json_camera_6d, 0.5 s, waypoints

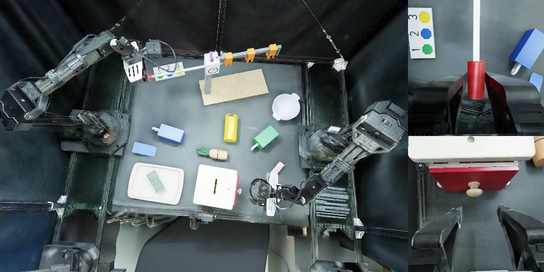R 179 215 948, -68 5 73, 17 -96 23, 45. L -216 -221 911, 28 27 92, 22 92 -33, 18. Camera 1054, 0 -27 -96
{"right": {"position": [0.179, 0.215, 0.948], "rotation": [-0.712, -0.285, -0.642, 0.173, -0.957, 0.232], "gripper": 0.045}, "left": {"position": [-0.216, -0.221, 0.911], "rotation": [0.934, -0.296, -0.202, 0.218, 0.917, -0.334], "gripper": 0.018}}

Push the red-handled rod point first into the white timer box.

{"right": {"position": [0.171, 0.219, 0.945], "rotation": [-0.699, -0.300, -0.649, 0.171, -0.951, 0.256], "gripper": 0.045}, "left": {"position": [-0.216, -0.221, 0.911], "rotation": [0.934, -0.296, -0.201, 0.218, 0.917, -0.335], "gripper": 0.000}}
